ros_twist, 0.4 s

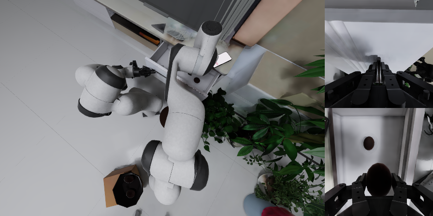R 363 309 244, 17 12 -98, -76 -61 -21, 45. L 127 475 101, 96 -26 -3, 3 2 100, 8. Camera 33 -1 825, 9 22 -97, 94 -33 1

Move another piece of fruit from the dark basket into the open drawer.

right_twist: {linear: {x: 0.048, y: 0.040, z: -0.165}, angular: {x: 0.02, y: -0.03, z: -0.03}}
right_gripper: {position: 0.044}
left_twist: {linear: {x: 0.000, y: 0.000, z: 0.000}, angular: {x: 0.00, y: 0.00, z: 0.00}}
left_gripper: {position: 0.000}
